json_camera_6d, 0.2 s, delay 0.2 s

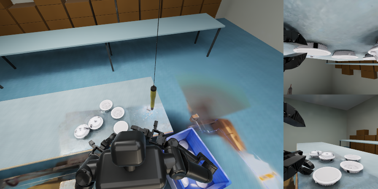R -80 274 984, -93 -23 30, 9 65 76, 71. L -245 367 1122, 50 -49 71, 11 -78 -61, 19. Camera 1130, -3 -63 -78
{"right": {"position": [-0.080, 0.274, 0.984], "rotation": [0.367, -0.729, 0.577, 0.091, 0.646, 0.758], "gripper": 0.071}, "left": {"position": [-0.245, 0.367, 1.122], "rotation": [-0.857, -0.388, 0.339, 0.111, -0.782, -0.614], "gripper": 0.019}}

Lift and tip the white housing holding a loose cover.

{"right": {"position": [-0.080, 0.274, 0.984], "rotation": [0.367, -0.728, 0.579, 0.089, 0.647, 0.757], "gripper": 0.070}, "left": {"position": [-0.235, 0.360, 1.136], "rotation": [-0.858, -0.386, 0.340, 0.105, -0.778, -0.619], "gripper": 0.000}}
